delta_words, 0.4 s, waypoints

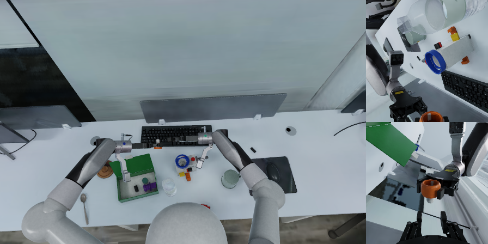R -82 990 468, -100 0 -4, 1 -93 -37, 32. L -148 998 441, 86 46 23, -51 81 30, 41. Camera 1252, -2 87 50, 100 2 0

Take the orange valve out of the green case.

R left 57 down 2 near 7 tipaway 0 close 1 L right 0 close 41
